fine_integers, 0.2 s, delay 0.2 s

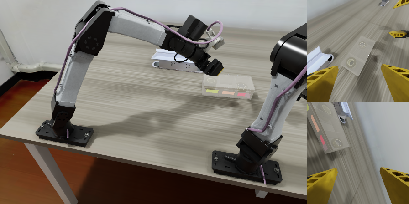R 331 -442 139, 89 36 -30, 41 -30 86, 93. L 347 -176 164, 47 -66 -59, -82 -58 0, 93. Camera -412 -124 608, 73 18 -66, 23 -97 -1
33149,-44152,13859,16266,15309,15319,9308,34674,-17565,16363,22040,-11387,11229,9339

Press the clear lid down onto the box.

33130,-44198,13859,16290,15294,15317,9436,34726,-17685,16241,22079,-11458,11158,9415
